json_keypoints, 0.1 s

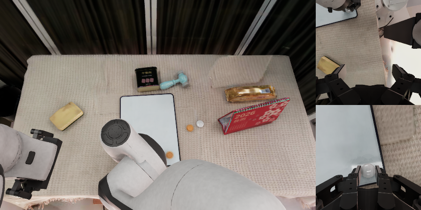R 381 147 32, -1 -1 -100, -100 1 1, 27. L 291 317 280, 0 0 -100, -100 1 0, 85. Camera 260 47 847, 39 4 -92, 15 -99 3
{"right": {"points": [381.7, 148.6, 152.2, 404.0, 147.3, 32.0, 357.2, 147.7, 32.5]}, "left": {"points": [291.2, 316.5, 399.8, 238.6, 317.5, 279.9, 343.5, 316.5, 279.8]}}

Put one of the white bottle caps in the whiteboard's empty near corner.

{"right": {"points": [383.2, 150.5, 148.5, 393.1, 149.7, 28.4, 373.1, 149.8, 28.5]}, "left": {"points": [291.3, 316.5, 400.0, 238.8, 317.5, 280.0, 343.7, 316.6, 280.0]}}
